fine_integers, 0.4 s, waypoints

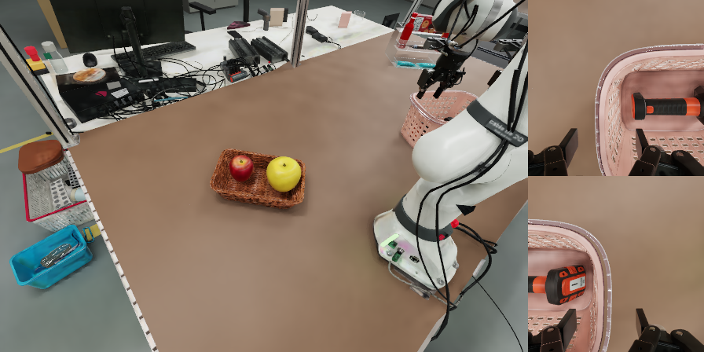R 103 -183 210, 0 -2 -100, -46 -89 1, 65. L 252 67 208, 2 0 -100, -50 -86 -1, 65. Camera 2 1096 671, 48 -46 -75, -63 -77 8
10305,-18324,20967,30388,-7314,81,6502,25244,6690,20817,-30272,8204,-274,6490

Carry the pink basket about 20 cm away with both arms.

10586,-17503,20509,30405,-7917,47,6512,24812,7769,20349,-30339,7999,23,6467
